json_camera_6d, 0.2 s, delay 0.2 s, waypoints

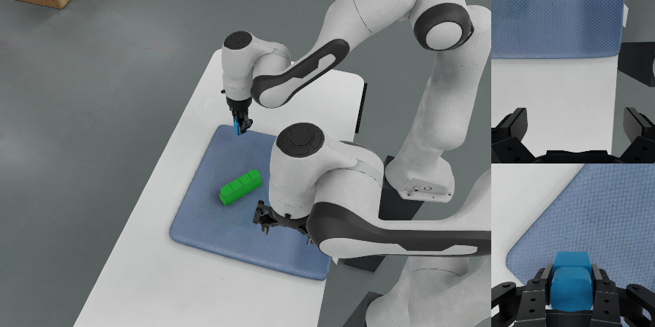R -18 -122 1292, 0 55 83, 44 75 -50, 30. L 90 152 887, 2 58 82, 96 21 -18, 85. Camera 1112, 0 -57 -82
{"right": {"position": [-0.018, -0.122, 1.292], "rotation": [0.899, -0.365, 0.242, 0.438, 0.750, -0.496], "gripper": 0.030}, "left": {"position": [0.090, 0.152, 0.887], "rotation": [0.275, -0.790, 0.548, 0.961, 0.211, -0.178], "gripper": 0.085}}

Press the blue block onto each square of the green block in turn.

{"right": {"position": [-0.011, -0.064, 1.230], "rotation": [0.873, -0.401, 0.276, 0.487, 0.713, -0.504], "gripper": 0.000}, "left": {"position": [0.090, 0.152, 0.887], "rotation": [0.275, -0.790, 0.548, 0.961, 0.211, -0.178], "gripper": 0.085}}
